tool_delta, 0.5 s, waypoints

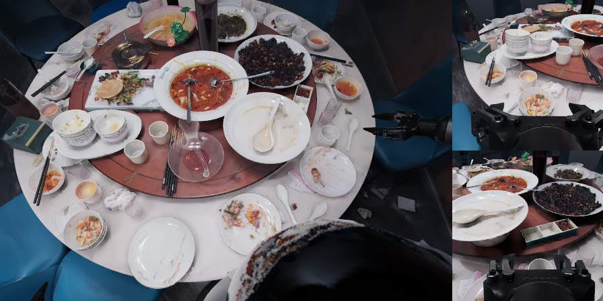R 455 647 468, -62 58 53, 65 1 76, 62. L -452 635 21, -4 57 82, 100 1 4, 103. Camera 886, 0 87 49, 100 0 0

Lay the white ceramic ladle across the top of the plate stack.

R556444643456486535481
